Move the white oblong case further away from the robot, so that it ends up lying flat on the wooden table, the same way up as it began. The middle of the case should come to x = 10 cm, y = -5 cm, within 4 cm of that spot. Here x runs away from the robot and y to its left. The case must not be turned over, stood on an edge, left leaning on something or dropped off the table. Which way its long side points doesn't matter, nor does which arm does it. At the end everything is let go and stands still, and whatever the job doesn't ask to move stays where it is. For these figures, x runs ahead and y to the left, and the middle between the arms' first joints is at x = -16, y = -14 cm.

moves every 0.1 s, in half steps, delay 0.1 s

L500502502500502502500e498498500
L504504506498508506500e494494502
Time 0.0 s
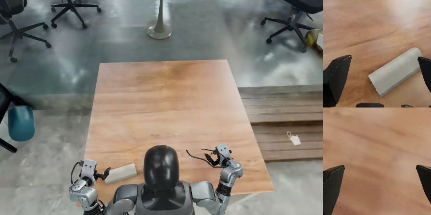C555 R568748353464558573591502542082e562736285 L431730328525558577596496472082e437728267

L507510512493518510500e488488501
L509516517491528515500e480480503
L515522521489538519500e478474505
L521530523487544523500e474470506
L527536524487550523500e471466510
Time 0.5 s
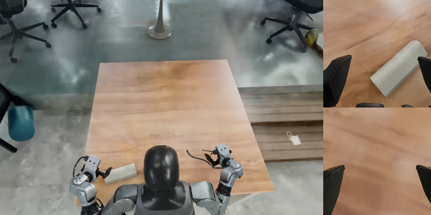C555 R568748353464558573591502542082e562736285 L433733331533565569589503455082e434725268

L531544522487552521500e471464510
L533548518487554517500e473462512
L535552510487554513500e475460514
L536554502489552511500e477462517
L536556494490548507500e481462517
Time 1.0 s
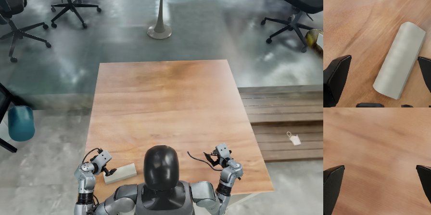C555 R568748353464558573591502542082e562736285 L440743334545578544564507423082e428716270

L533552488490544503500e483464517
L529548482490538501500e485468517
L523540479492532499500e489472515
L519532481494526498500e491478513
L513522485496520498500e493482512
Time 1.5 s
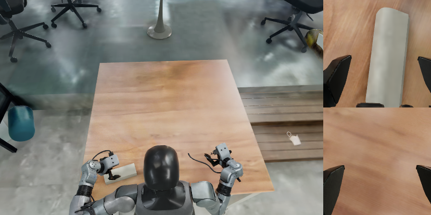C555 R568748353464558573591502542082e562736285 L446755330552582522538501407082e424709274

L509512491498512498500e496488508
L504504496e498494504
hold
L500496504
L500496506
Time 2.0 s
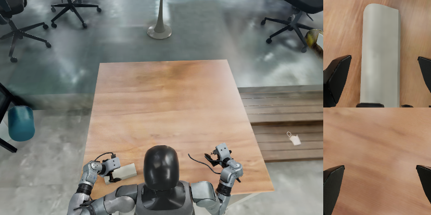C555 R568748353464558573591502542082e562736285 L447758328555582516531498405082e424707275

L500496506
L500496504
L500496502
hold
L500498504
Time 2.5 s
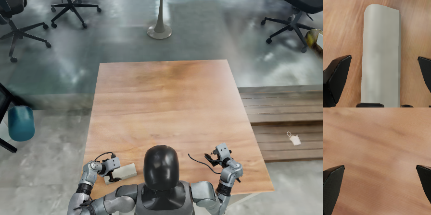C555 R568748353464558573591502542082e562736285 L447757328555582517531499405082e424707275

hold
hold
L500512500
L502524500
L500534498
L500538498
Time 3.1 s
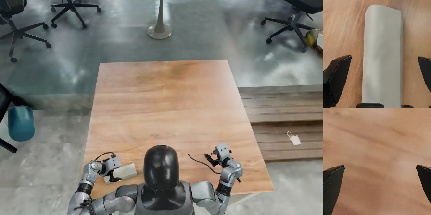C555 R568748353464558573591503542082e562736285 L448759329555581517531499405082e424708276

L500538496
L500536496
L498536496
L498534498
L498526496
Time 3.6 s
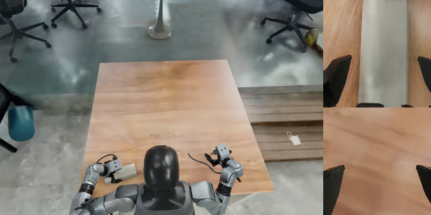C555 R568748353464558573591503542082e562736285 L448766329556581517531499405082e424711277

L500520496
L500518496
L500512498500502500460
L500508498500502500460
L500504500500500500460
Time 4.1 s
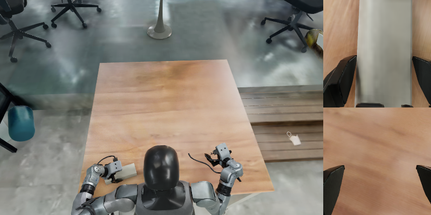C555 R568748353464558573591503542082e562736285 L448769329556581517531499405067e425713277

L500504498500500502460
L500504498500500502460
L500504498500500502460
L508470504
L513438509
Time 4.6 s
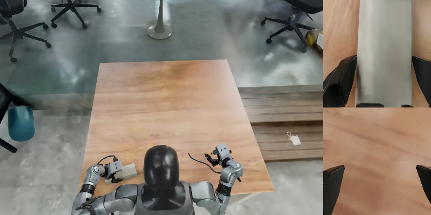C555 R568748353464558573591503542082e562736285 L448769329555582517531499405067e425713277

L513442511
L511464513
L504488506
L502494500
L502496500
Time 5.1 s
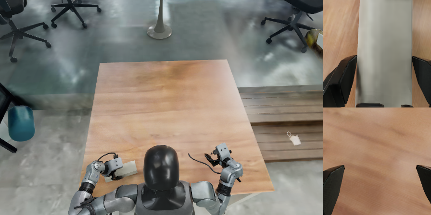C555 R568748353464558573591503542082e562736285 L449762330554582517531499405067e424709277

L502496500
L502496500
hold
hold
hold
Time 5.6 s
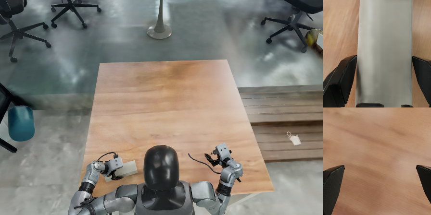C555 R568748353464558573591503542082e562736285 L449762330554582517531500405067e423709278

hold
L509500509
L519500515
L527502520
L527504518
L527506518
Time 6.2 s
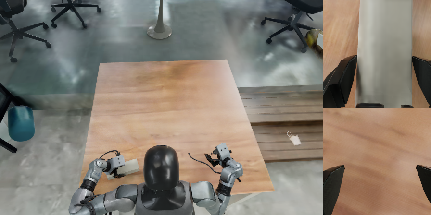C555 R568748353464558573591503542082e562736285 L452761333554582517530500405067e423709280

L527506518
L527506518
L521506513
L521506511
L523506513
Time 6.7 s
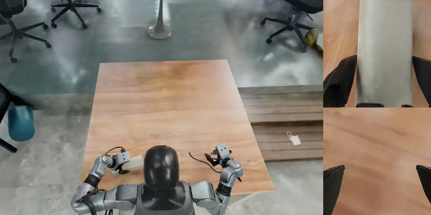C555 R568748353464558573591503542082e562736285 L457761338554582517530500405067e423711286

L527504518
L527506518
L527506518
L527508520
L525508518
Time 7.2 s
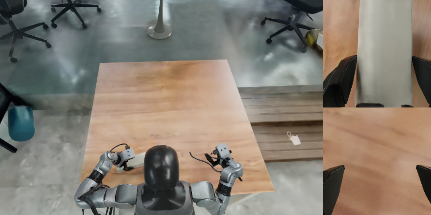C555 R568748353464558573591503542082e562736285 L463761342555582517531499405067e424714291

L523508517
L523508519
L525508522
L521510521
L519510521
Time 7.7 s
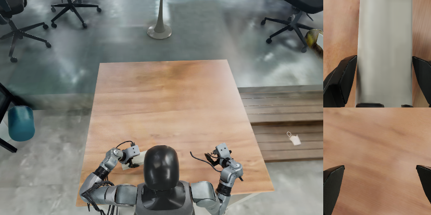C555 R568748353464558573591503542082e562736285 L469762346556581516530498405067e426718297

L517508521
L509504515
L509506513
L511506515
L513506519
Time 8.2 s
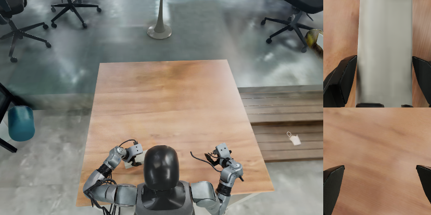C555 R568748353464558573591503542082e562736285 L472764348556582515530497405067e428720301

L511506517
L511506517
L511504517
L509504517
L509504515
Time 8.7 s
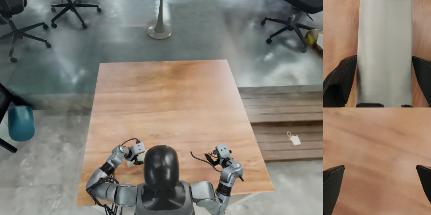C555 R568748353464558573591503542082e562736285 L475765350555582515531497405067e430722303

L507502512
L505502510
L503502510
L505504512
L507504512
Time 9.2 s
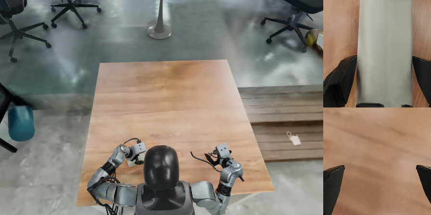C555 R568748353464558573591503542082e562736285 L476767351555582515531496405067e431723304

L507502512
L505502512
L507502512
L507502512
L507502510
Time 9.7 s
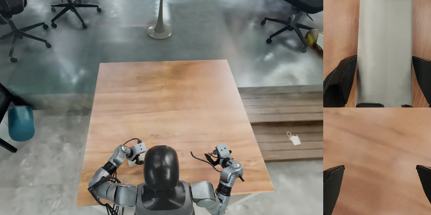C555 R568748353464558573591503542082e562736285 L476768351555582515531496405067e432724305

L507504512
L507504512
L505502510
L501500508
L502500506
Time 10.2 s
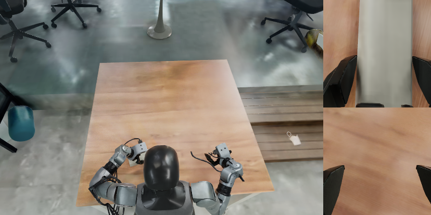C555 R568748353464558573591503542082e562736285 L477769352556582515531497405067e432725305

L502500506
L502500506
L502500504
hold
hold
